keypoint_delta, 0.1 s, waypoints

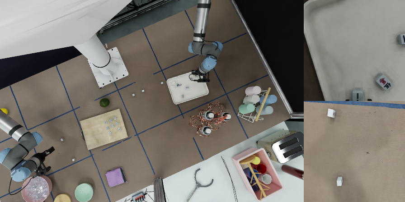R -745 1250 -241, -12 97 23, -88 0 -48, 88. L 371 1356 343, 0 100 0, -100 0 -1, 29. Camera 1396, 0 100 9, 100 0 0

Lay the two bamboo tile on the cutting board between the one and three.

R501501499498500501498499501 L501520497495501500504501500
